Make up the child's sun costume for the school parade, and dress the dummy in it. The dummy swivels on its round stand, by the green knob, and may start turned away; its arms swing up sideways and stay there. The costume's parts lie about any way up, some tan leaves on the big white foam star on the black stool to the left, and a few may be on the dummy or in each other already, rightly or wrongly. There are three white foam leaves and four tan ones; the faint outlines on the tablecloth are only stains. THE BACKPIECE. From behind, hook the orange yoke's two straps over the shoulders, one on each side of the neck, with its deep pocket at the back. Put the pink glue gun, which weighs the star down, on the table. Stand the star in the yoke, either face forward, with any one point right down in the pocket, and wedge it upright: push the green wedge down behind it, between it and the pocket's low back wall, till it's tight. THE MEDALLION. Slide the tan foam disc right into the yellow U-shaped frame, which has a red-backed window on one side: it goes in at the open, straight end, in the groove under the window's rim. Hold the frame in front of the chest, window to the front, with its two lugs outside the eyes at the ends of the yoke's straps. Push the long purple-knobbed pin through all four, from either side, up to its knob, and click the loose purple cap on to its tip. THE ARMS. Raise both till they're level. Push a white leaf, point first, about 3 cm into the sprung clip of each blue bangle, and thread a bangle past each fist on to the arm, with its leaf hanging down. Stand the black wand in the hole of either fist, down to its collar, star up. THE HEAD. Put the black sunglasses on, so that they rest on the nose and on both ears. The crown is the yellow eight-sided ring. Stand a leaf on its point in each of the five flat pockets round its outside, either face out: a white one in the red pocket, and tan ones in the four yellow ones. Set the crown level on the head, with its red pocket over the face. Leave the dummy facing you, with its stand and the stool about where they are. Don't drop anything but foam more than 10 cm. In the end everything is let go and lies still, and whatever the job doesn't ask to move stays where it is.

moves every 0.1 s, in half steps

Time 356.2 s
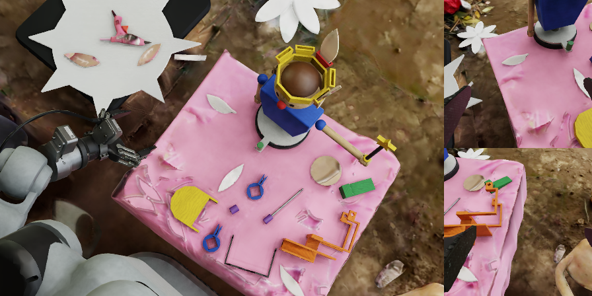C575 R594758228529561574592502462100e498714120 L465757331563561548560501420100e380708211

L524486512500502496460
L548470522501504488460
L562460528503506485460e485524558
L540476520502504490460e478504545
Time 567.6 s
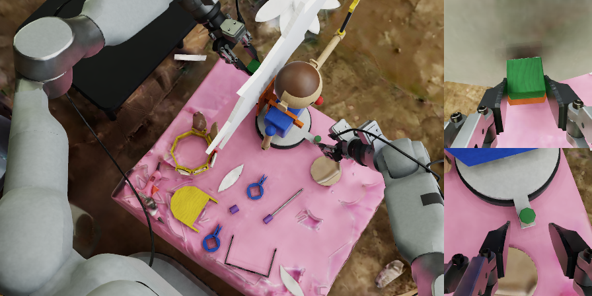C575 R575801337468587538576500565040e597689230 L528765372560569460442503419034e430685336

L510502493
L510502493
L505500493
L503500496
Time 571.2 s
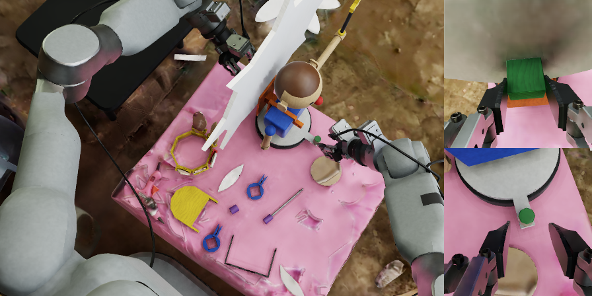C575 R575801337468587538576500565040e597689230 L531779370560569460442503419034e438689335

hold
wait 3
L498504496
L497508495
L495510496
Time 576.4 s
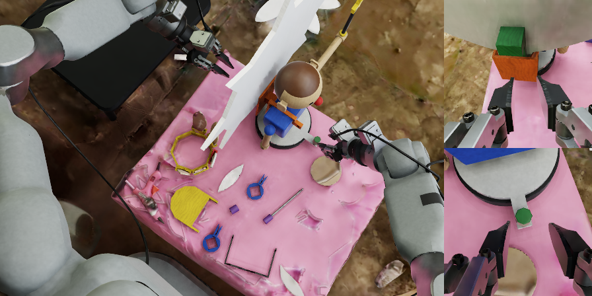C575 R575803337468587539576499564040e596690231 L511775373570566473460505408021e411683331

R484532508 L439524487496480500500
R484534508 L442524488496480500500
R489536510 L440526488496476500500
R488534506 L437526488496478502500
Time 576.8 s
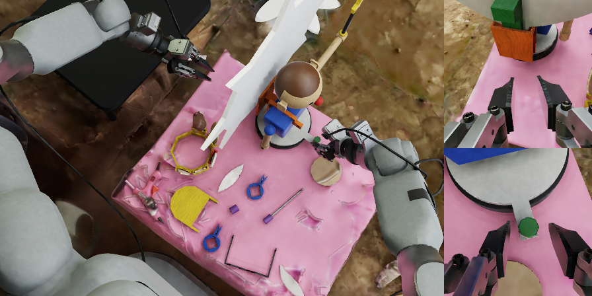C575 R571809339468586539576500565040e592694234 L500779373574565484476504403021e399681325

R494520501500500500481 L436526486496478500500
R500506500499500498481e497512495 L437526488497476499500
R503502501499500498487 L437528488496480502500
R489498492501506502500 L441526486496480500500
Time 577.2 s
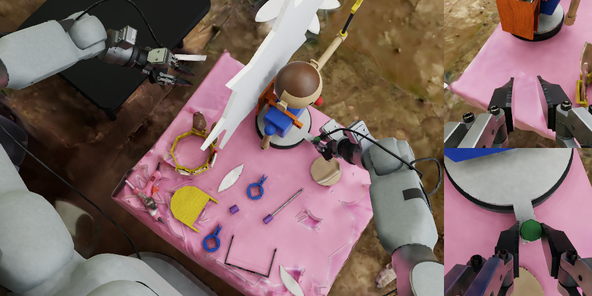C575 R571810339469587539577499564022e591696234 L488784372576565495492502400021e390678320

R484502481501512502500 L438526489496476497500
R475502477501510502500 L437528488496478500500
R464500478499512503500 L464518487496490502500
R454500472499518503500 L492502493
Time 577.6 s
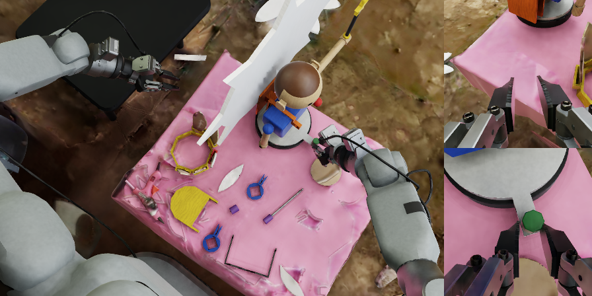C575 R571811337474587542583498556022e595697228 L479788371576564502503500400021e385676316

R446500470499520503500
R439500469498518505500
R437500474500518504500
R436500477500518504500
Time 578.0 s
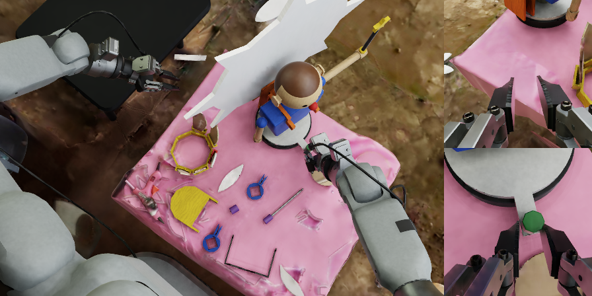C575 R565811332483587547592497539022e598700219 L479788371576564502503500400021e385676316

R431500480498518505500
R433498483500518504500
R434498487500520504500
R435498489501520506500e492512502
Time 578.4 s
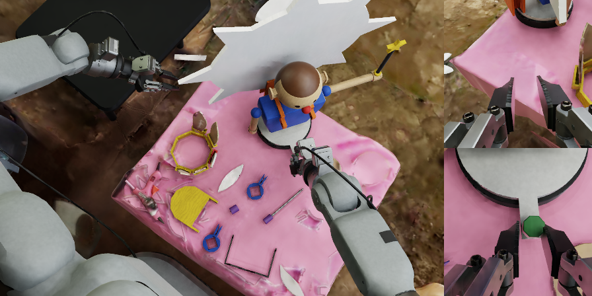C575 R558811329491587549597498523023e596706215 L479788371577564502503500400021e385676316

R434498494501518506500e490508512
R435498496499516503500
R435498500499518503500
R431498502500520504500
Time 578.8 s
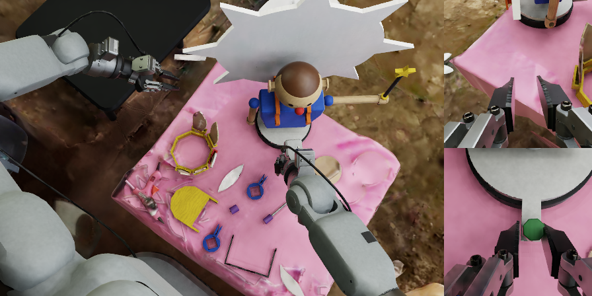C575 R550811329499587549600497507023e593710217 L479788371577564502503500400021e385676316

R434496507502520504500e475518529
R436496511502520504500e476512535
R456496507501508502500
R462496509501506502500
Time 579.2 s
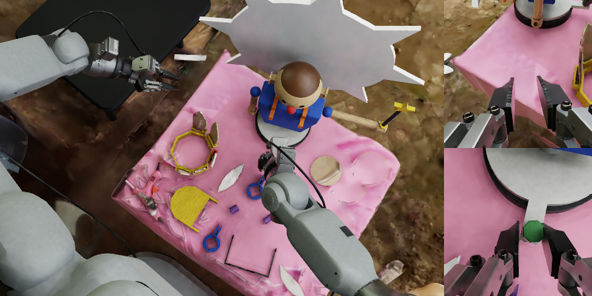C575 R543811330505587550600498494023e589713221 L479788371577564502503500400021e385676316

R466498509501512502500
R461498511500512504500
R468498508500506504500e489500522
R477498508501504502500e491496521
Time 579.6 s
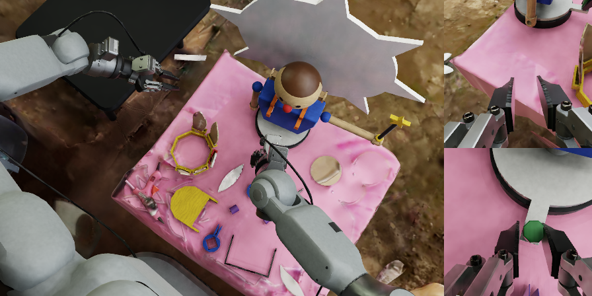C575 R539811332508587549599499486023e585715224 L479788371577564502503500400021e385676316

R479498507500504500500
R478498509500506500500
R475498508501506502500
R475496508501506502500
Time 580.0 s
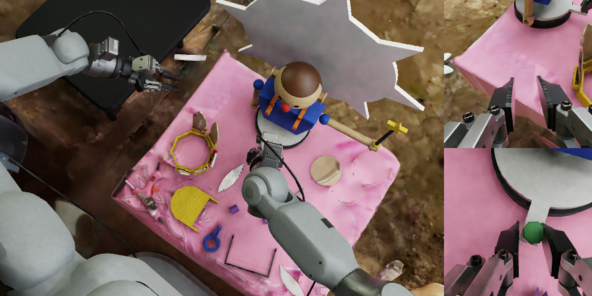C575 R537811333511587549598498481023e583716226 L479788371577564502503500400021e385676316

R475496508501506502500
R477498508
R482498505
R486498503
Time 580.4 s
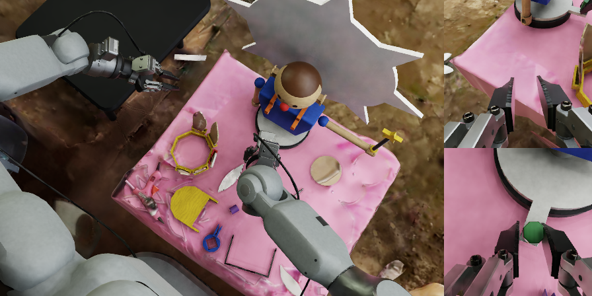C575 R536811334512586549598498479023e582717227 L479788371577564502503500400021e385676316

R488498502
R488498502
R488498502
R488498502
R488498502
R488498502
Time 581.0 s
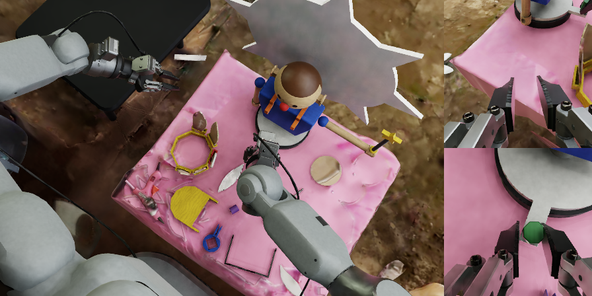C575 R536811334512586549598498479023e581717227 L479788371577564502503500400021e385676316

R489498501
R491498500
R496498500
R496498500
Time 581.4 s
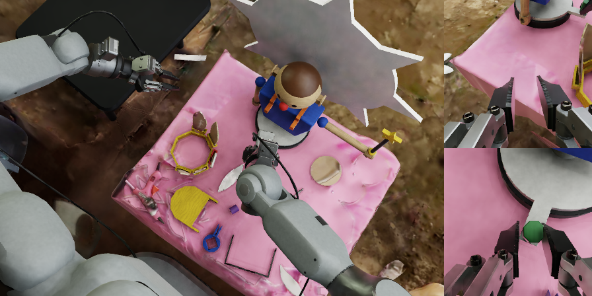C575 R535811334512586549598499479023e581718227 L479788371577564502503500400021e385676316

R496500500
hold
hold
hold
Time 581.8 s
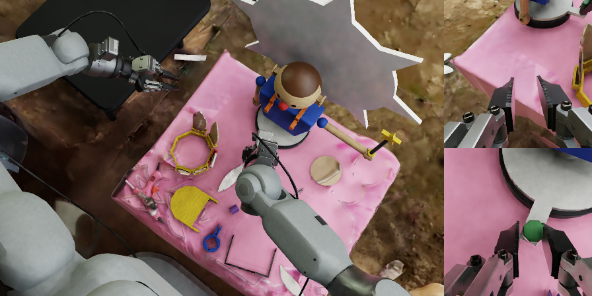C575 R535811334512586549598499479023e581718227 L479788371577564502503500400021e385676316

hold
R499500498500500500512
R499500498500500500512
R502500499500500500508
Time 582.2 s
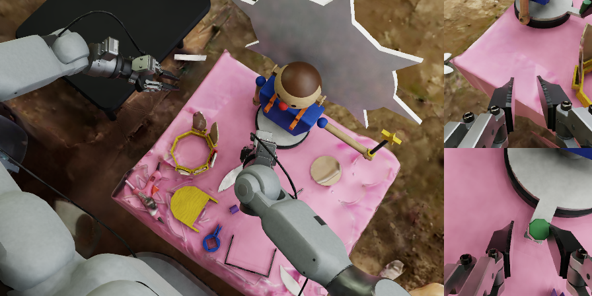C575 R533810334511586549598499480033e581718227 L479788371577564502503500400021e385676316

R508502498
R509502500
R509502500
R511502499
R505490479
R501480459
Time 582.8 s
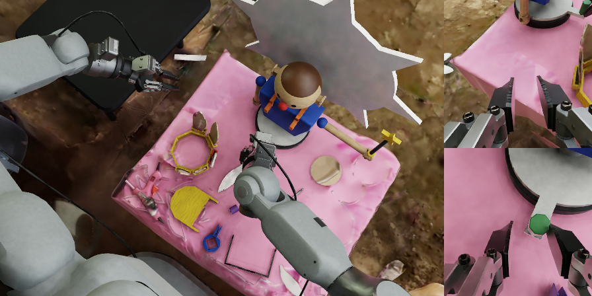C575 R533810333511586549598499480034e582718227 L479788371577564502503500400021e385676316

R499472442500496500490
R504470435499490498490
R512476440498490496492
R515476442501480497500
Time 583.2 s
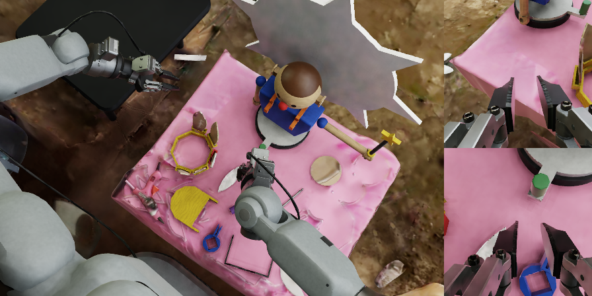C575 R529803320505587550599501488024e589715218 L479788371577564502503500400021e385676316

R521478437501468497500
R529488456500480496500
R523488458500480496500
R518486443501468497500
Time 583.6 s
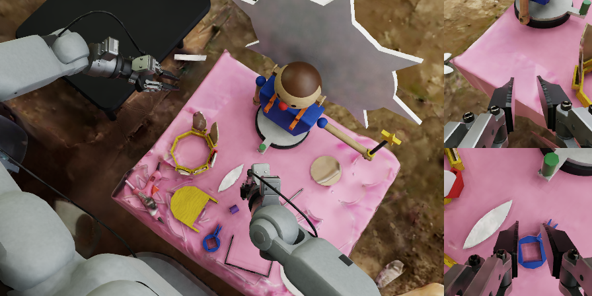C575 R529800309494586550600501509024e597707210 L479788371577564502503500400021e385676316

R534488426500464496500
R530490428500464496500e549420459
R526494428500464496500e541418467
R531496430500464496500
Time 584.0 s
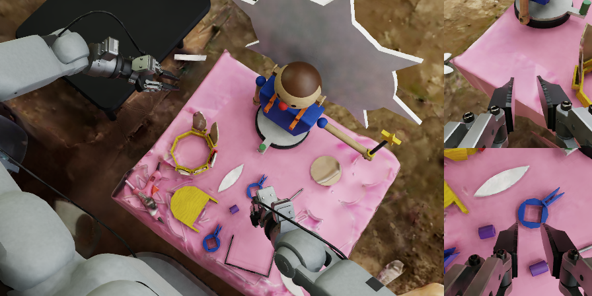C575 R531798294480586547593501537024e606693201 L479788371577564502503500400021e385676316

R530502428500464496500
R532504431500464496500
R529508431500464496500
R530510432502466495500
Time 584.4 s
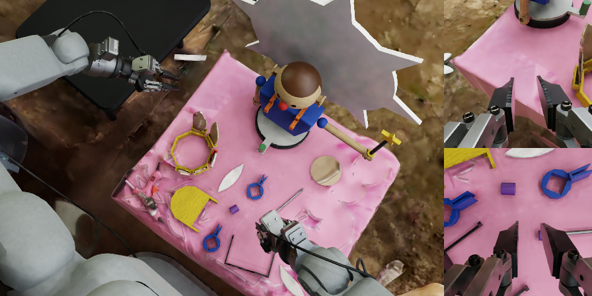C575 R532798280468586540579500562024e610683194 L479788371577564502503500400021e385676316

R527514432501466497500
R527516432501464497500
R533522433500466496500
R533526433500466496500
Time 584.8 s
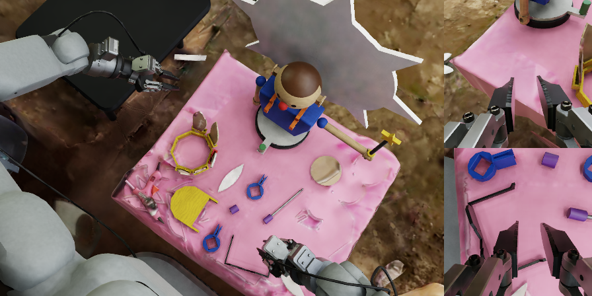C575 R533801265458586529558501582024e611678191 L479788371577564502503500400021e385676316

R530518462500482496500
R531520468500486496500
R524520465503480496500
R527524461500480496500
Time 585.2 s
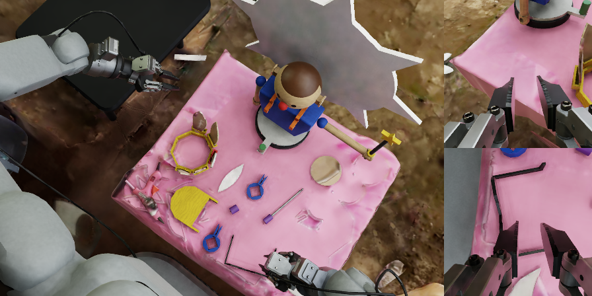C575 R534804256454586522544500590024e612676190 L479788371577564502503500400021e385676316

R526516480500490496500
R522512486501492497500e501502488
R519512484501490497500e501504488
R521514484501492497500
